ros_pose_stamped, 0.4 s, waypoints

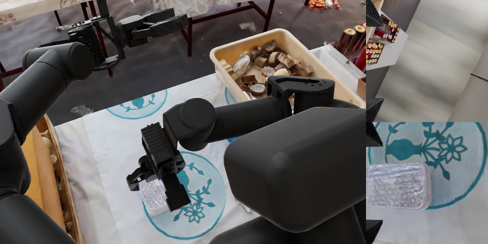R 370 105 82, 19 2 -98, -8 100 1, 108. L 573 -71 449, 0 -100 10, -90 4 44, 108. Camera -15 168 880, 55 -21 -80, -36 -93 0
right_pose: {position: {x: 0.3704, y: 0.1053, z: 0.0821}, orientation: {x: -0.042, y: 0.995, z: 0.007, w: 0.095}}
right_gripper: {position: 0.1080}
left_pose: {position: {x: 0.5730, y: -0.0709, z: 0.4486}, orientation: {x: 0.571, y: -0.355, z: 0.393, w: 0.628}}
left_gripper: {position: 0.1080}

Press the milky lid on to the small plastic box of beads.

right_pose: {position: {x: 0.3692, y: 0.1039, z: 0.0993}, orientation: {x: -0.043, y: 0.994, z: 0.006, w: 0.099}}
left_gripper: {position: 0.1075}
